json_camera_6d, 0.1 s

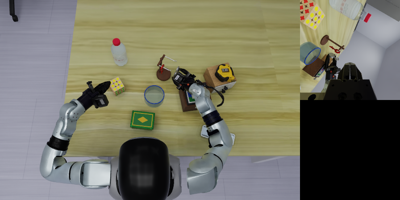R 113 -110 996, -44 -53 72, -57 79 23, 40. L -152 -60 856, 62 -60 50, -23 -75 -62, 0. Camera 975, 2 -35 -94
{"right": {"position": [0.113, -0.110, 0.996], "rotation": [0.690, 0.309, 0.654, -0.571, 0.788, 0.230], "gripper": 0.040}, "left": {"position": [-0.152, -0.060, 0.856], "rotation": [-0.750, -0.265, 0.606, -0.233, -0.752, -0.617], "gripper": 0.000}}

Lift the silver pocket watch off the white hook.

{"right": {"position": [0.120, -0.134, 1.005], "rotation": [0.685, 0.310, 0.659, -0.574, 0.787, 0.226], "gripper": 0.029}, "left": {"position": [-0.152, -0.059, 0.856], "rotation": [-0.750, -0.266, 0.605, -0.231, -0.752, -0.617], "gripper": 0.000}}
